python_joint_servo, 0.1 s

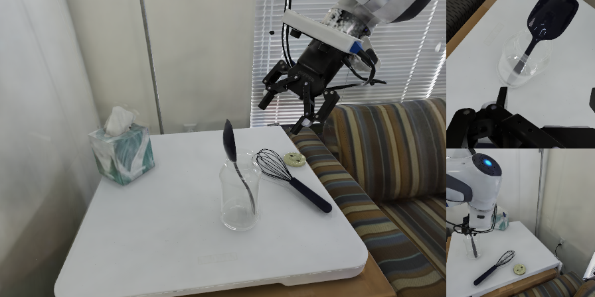R joints -8 24 5 -119 58 140 37, 625 62 223, 23 56 -79, 97 -6 24, 88. Camera 321 458 453, 66 -55 -51, -65 -76 -2
arm.servo_j([-0.141, 0.421, 0.093, -2.069, 1.017, 2.449, 0.652])
arm.gripper.move(0.088)

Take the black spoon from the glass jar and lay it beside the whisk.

arm.servo_j([-0.151, 0.364, 0.141, -2.136, 1.262, 2.434, 0.840])
